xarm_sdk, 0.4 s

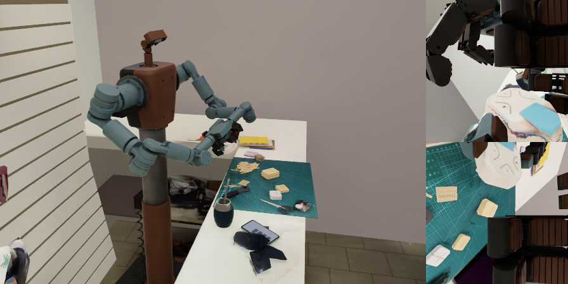R 414 16 208, 39 31 -86, -59 -64 -50, 103, tips -76 -56 119, -106 -173 114, -82 -186 109, -14 -81 61, 6 -92 53. L 394 54 173, 80 -60 7, -58 -80 -17, 48, tips -68 74 106, -87 150 116, -51 131 110, -12 82 61, 8 92 53. Camera 949 -1674 855, -32 88 -34, 94 35 0
right.set_servo_cartesian([414.5, 15.7, 208.3, -150.1, -3.9, -44.8])
right.set_gripper_position(605)
right.move_thumb(-75.8, -56.1, 119.0)
right.move_index(-105.8, -172.9, 113.6)
right.move_middle(-82.0, -186.2, 109.3)
right.move_ring(-14.2, -81.4, 61.1)
right.move_little(5.6, -91.7, 52.6)
left.set_servo_cartesian([394.4, 54.2, 172.9, -67.1, -79.1, -149.3])
left.set_gripper_position(277)
left.move_thumb(-68.3, 74.2, 106.1)
left.move_index(-87.0, 149.9, 115.5)
left.move_middle(-51.2, 131.1, 109.5)
left.move_ring(-12.1, 82.4, 61.2)
left.move_little(8.3, 91.7, 52.9)

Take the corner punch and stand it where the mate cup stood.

right.set_servo_cartesian([418.1, 17.8, 189.3, -150.1, -3.9, -44.7])
right.set_gripper_position(551)
right.move_thumb(-75.3, -59.2, 117.6)
right.move_index(-101.2, -164.9, 116.3)
right.move_middle(-77.7, -178.2, 112.3)
right.move_ring(-14.2, -81.7, 61.6)
right.move_little(5.6, -91.7, 52.8)
left.set_gripper_position(243)
left.move_thumb(-68.7, 73.8, 106.6)
left.move_index(-86.9, 149.7, 115.5)
left.move_middle(-51.2, 130.9, 109.5)
left.move_ring(-12.1, 82.3, 61.0)
left.move_little(8.3, 91.7, 52.8)
